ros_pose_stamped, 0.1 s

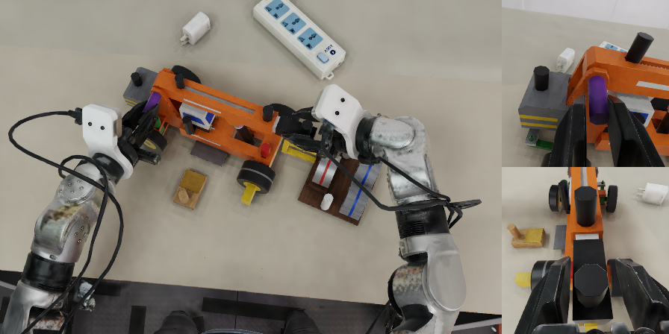R 396 -20 133, 21 85 -49, 97 -24 0, 33. L 396 196 128, 93 -29 -24, -24 -95 22, 14. Camera 60 -6 935, 32 5 -95, 15 -99 0
right_pose: {position: {x: 0.3955, y: -0.0200, z: 0.1334}, orientation: {x: -0.678, y: -0.532, z: -0.400, w: 0.311}}
right_gripper: {position: 0.0333}
left_pose: {position: {x: 0.3963, y: 0.1957, z: 0.1278}, orientation: {x: 0.787, y: -0.031, z: 0.594, w: 0.161}}
left_gripper: {position: 0.0137}

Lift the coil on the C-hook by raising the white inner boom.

right_pose: {position: {x: 0.3937, y: -0.0178, z: 0.1305}, orientation: {x: -0.676, y: -0.538, z: -0.399, w: 0.308}}
right_gripper: {position: 0.0066}
left_pose: {position: {x: 0.3963, y: 0.1956, z: 0.1279}, orientation: {x: 0.788, y: -0.031, z: 0.594, w: 0.161}}
left_gripper: {position: 0.0000}
